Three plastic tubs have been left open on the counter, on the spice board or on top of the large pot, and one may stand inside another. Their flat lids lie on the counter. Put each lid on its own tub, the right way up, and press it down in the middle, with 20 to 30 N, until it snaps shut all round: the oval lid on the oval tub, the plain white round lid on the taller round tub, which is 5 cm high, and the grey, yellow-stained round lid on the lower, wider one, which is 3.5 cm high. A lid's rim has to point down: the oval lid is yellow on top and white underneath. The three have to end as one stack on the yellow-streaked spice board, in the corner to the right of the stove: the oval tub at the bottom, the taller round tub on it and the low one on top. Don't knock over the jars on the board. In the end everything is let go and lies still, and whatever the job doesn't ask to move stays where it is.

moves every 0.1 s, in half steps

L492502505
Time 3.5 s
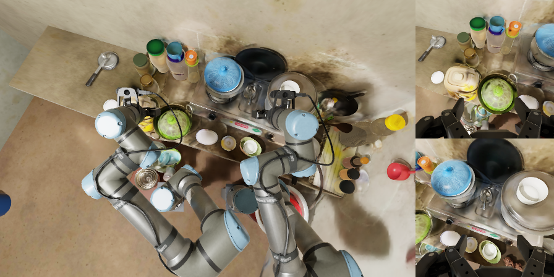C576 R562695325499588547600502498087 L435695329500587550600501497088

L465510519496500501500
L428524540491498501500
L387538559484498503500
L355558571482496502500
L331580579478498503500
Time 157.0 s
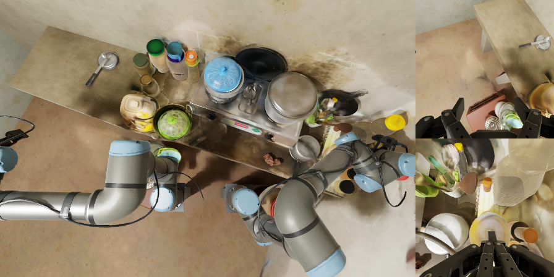C576 R682743292512594532594500465000 L307700293482592535571488570088

R505546521
R503532514
R499514502
R500504500
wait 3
R500504500
R500506500
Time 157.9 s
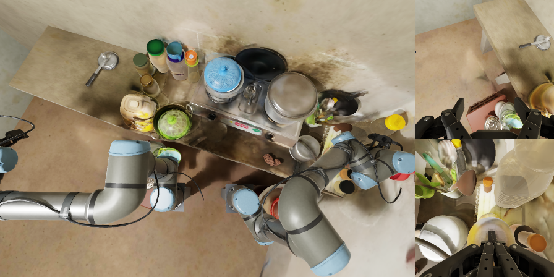C576 R683748294512594532594500465000 L307700293482592535571488570088

R500506500
R498506499
R498506499
R498506499
R500506500
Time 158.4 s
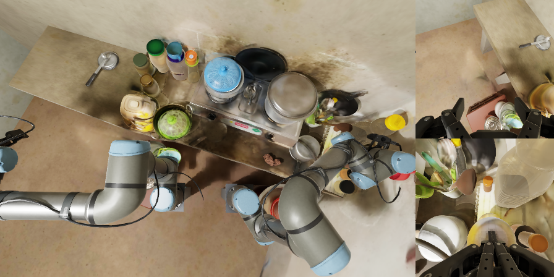C576 R682749294512594532594500465000 L307700293482592535571488570088

R501508498
R501508498
R499508497
R499506497
R499506497
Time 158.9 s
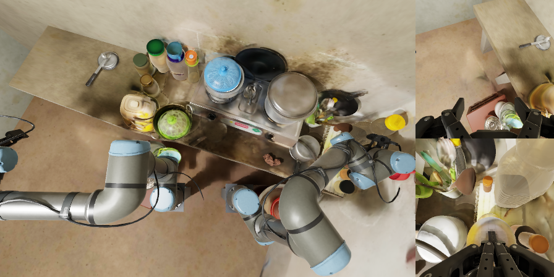C576 R683750294512594532594499465000 L307700293482592535571488570088

R499506497
R497506497
R497508497
R497508497
R499506497
R498506499
hold
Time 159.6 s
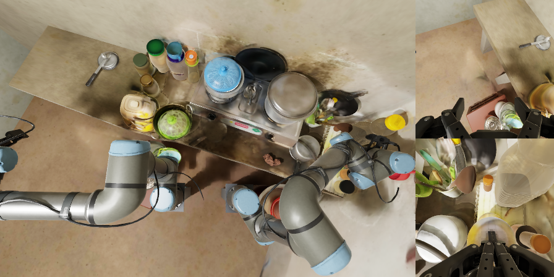C576 R682751294512594532594500465000 L307700293482592535571488570088

hold
hold
R498502499
hold
hold
R498502499
R498504499
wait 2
R499504497
R499504497
R498504499
R498504499
R498504499
R499506497
R499506497
R496506499
R496506499
R497506497
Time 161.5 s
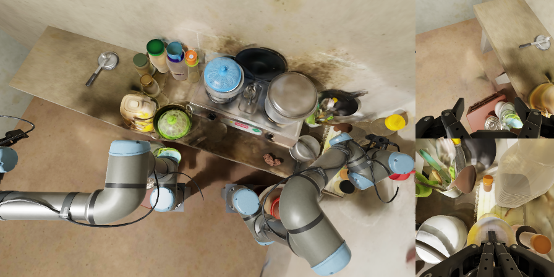C576 R682751294513594532594499465000 L307700293482592535571488570088

R500500500
hold
hold
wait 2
R500484500
R500468500
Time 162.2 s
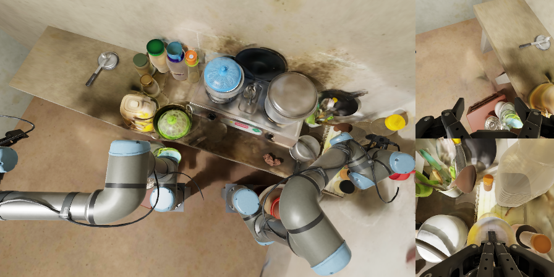C576 R682750294512594532594500465000 L307700293482592535571488570088

R477444494501500498540
R453432489501500498540
R422422480501500498540
R410420478500500500540
R401420475501500498540
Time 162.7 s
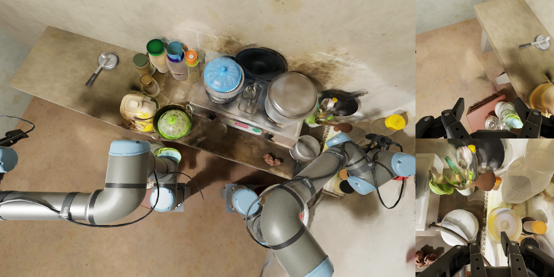C576 R668734290512594532594499465043 L307700293482592535571488570088

R401422475503500499540
R416436478503500499538
R431448484500500500527
R464474493500500500515
R484488496
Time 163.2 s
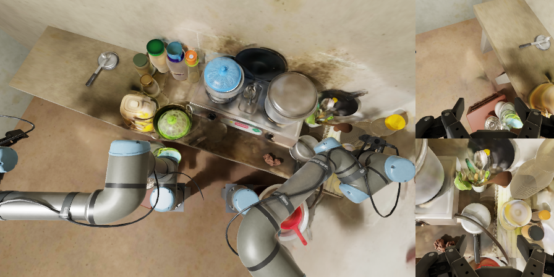C576 R653723286513594532594499465087 L307700293482592535571488570088

hold
hold
hold
hold
hold
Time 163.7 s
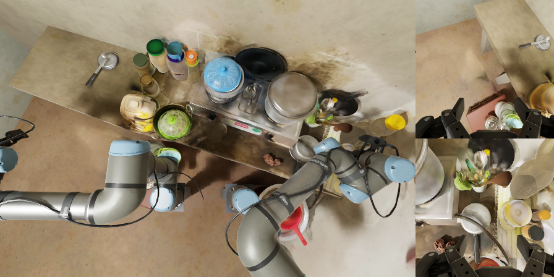C576 R653723286513594533594499465087 L307700293482592535571488570088

hold
hold
hold
hold
hold
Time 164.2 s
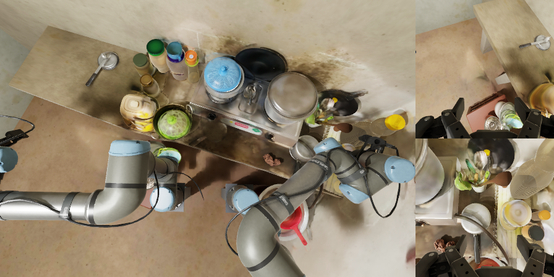C576 R653723286513594533594499465087 L307700293482592535571488570088

hold
hold
hold
hold
hold
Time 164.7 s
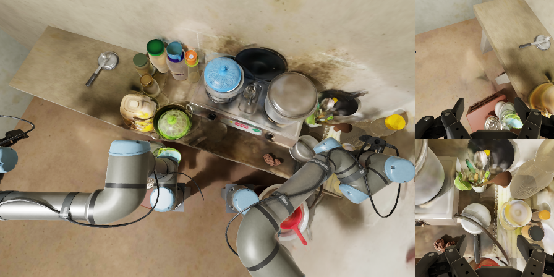C576 R653723286513594533594499465087 L307700293482592535571488570088

done
